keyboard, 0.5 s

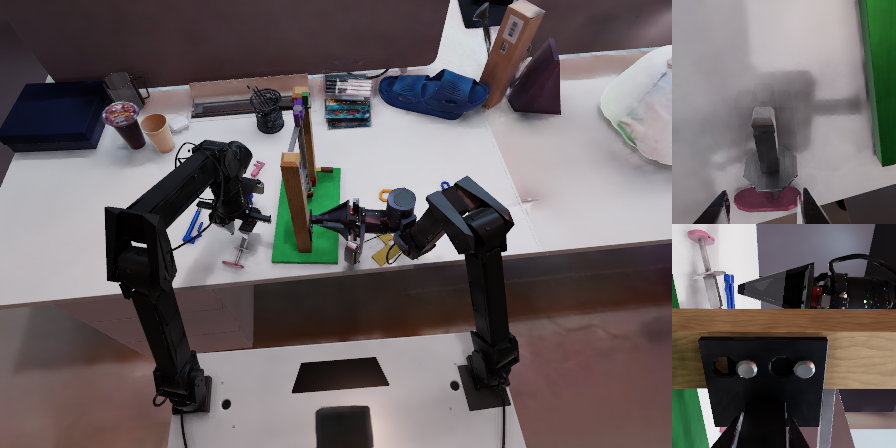R -47 767 481, -100 0 2, 0 -100 0, 20. L -239 795 467, -3 100 -8, 96 0 -26, 33. Camera 863, -2 85 52, 100 2 0

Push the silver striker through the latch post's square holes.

R> x20 L> a2 f36 s2 q1
